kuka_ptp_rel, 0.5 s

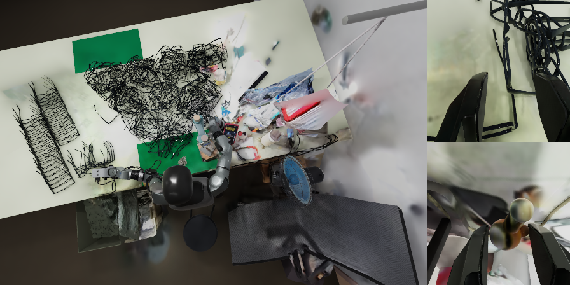R joints -80 -35 79 52 -21 23 79, 340 -264 29, -4 -48 -88, 100 -1 -4, 31. L joints -46 29 75 12 10 47 17, 182 544 87, 13 87 -49, 99 -12 5, 35. Camera 77 -130 1133, 16 -3 -99, -18 -98 0

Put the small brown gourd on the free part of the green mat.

R: PTP_REL {A1 -0.20, A2 -0.15, A3 -0.28, A4 0.18, A5 0.29, A6 -0.70, A7 -0.31}
R: GRIP(0.0)
L: GRIP(35.4)
